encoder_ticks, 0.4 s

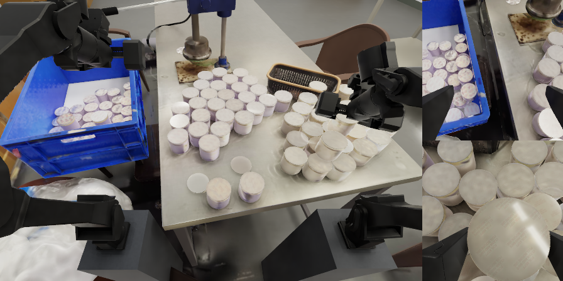R joints 3 64 48 -43 14 21, 279 -325 139, 52 -21 -83, -36 -93 0, 63. L joints 0 71 73 -44 -1 0, 353 301 270, 75 1 -67, 1 -100 -1, 86. Camera -139 55 552, 63 0 -77, 0 -100 -1
2081,2772,2594,1559,2202,2283,63,2046,2850,2876,1548,2039,2047,86

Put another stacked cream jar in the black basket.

2082,2924,2772,1552,2178,2251,58,2046,2850,2876,1548,2039,2047,86
